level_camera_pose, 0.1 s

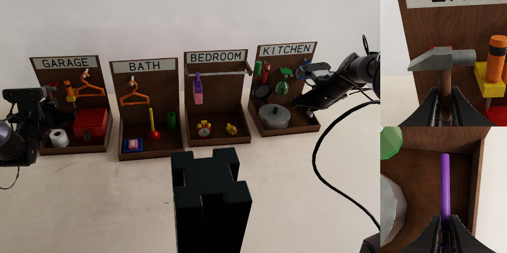R 354 522 688, -12 87 48, 97 0 25, 8. L -380 458 630, -8 13 99, 100 0 8, 11. Camera 579, 0 65 76, 100 0 0
R589630422488587548597500525008 L405614408492513599600500508011

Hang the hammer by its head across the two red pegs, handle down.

R588626413493590544591488539000 L405616412490516598600500510000
